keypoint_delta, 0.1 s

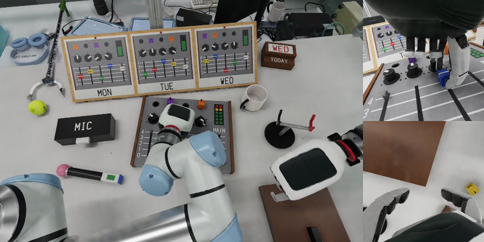R 307 629 89, 0 100 0, -93 0 -37, 49, tips 29 99 208, 31 161 208, 11 102 144, -14 105 142, -31 108 141. L 4 720 318, 1 100 1, 8 -2 100, 46, tips -31 93 213, -34 151 215, -14 98 148, 10 103 143, 26 109 141. Camera 779, 0 89 46, 100 0 0

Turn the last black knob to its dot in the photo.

R500500500504500502496500498i500499500 L500489500500500507499500493t500501500i500500500l500500500
